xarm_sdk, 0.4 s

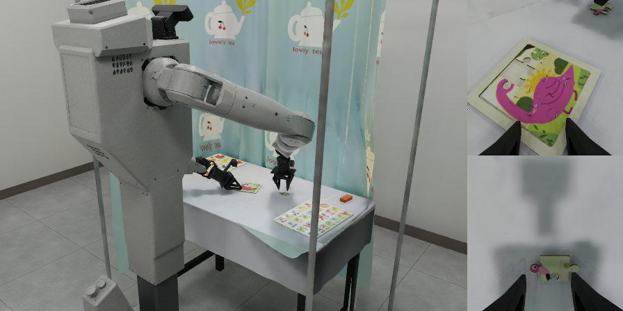R 649 -156 32, 11 4 -99, 26 -96 -1, 40. L 551 36 17, 66 -49 -56, -61 -79 -2, 39. Base. Head 0 51. Camera -947 -1205 883, 72 61 -34, 65 -76 0
right.set_servo_cartesian([648.8, -156.1, 31.6, -179.6, -6.5, 15.3])
right.set_gripper_position(374)
left.set_servo_cartesian([550.7, 35.6, 16.7, -178.3, -55.6, -38.9])
left.set_gripper_position(367)
base.move(0.0, 0.0, 0.0)
head.move(0.0, 51.3)

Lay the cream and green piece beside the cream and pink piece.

right.set_servo_cartesian([646.2, -110.9, 50.7, -180.8, -5.5, 16.6])
right.set_gripper_position(384)
left.set_servo_cartesian([543.8, 39.7, 6.0, -178.6, -53.8, -38.6])
left.set_gripper_position(373)
